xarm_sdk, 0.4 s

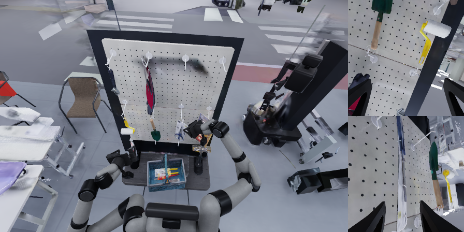R 468 -59 621, 48 61 -63, -78 63 1, 42. L 282 256 647, 93 -3 -36, -11 92 -36, 89. Camera -120 5 1356, 68 2 -73, 6 -100 3
right.set_servo_cartesian([468.2, -59.2, 621.0, 179.5, 51.2, -129.1])
right.set_gripper_position(398)
left.set_servo_cartesian([281.9, 256.0, 646.9, -134.8, 59.0, -132.4])
left.set_gripper_position(841)

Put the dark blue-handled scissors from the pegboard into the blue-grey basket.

right.set_servo_cartesian([476.8, -43.6, 622.1, 179.5, 52.1, -128.7])
right.set_gripper_position(0)
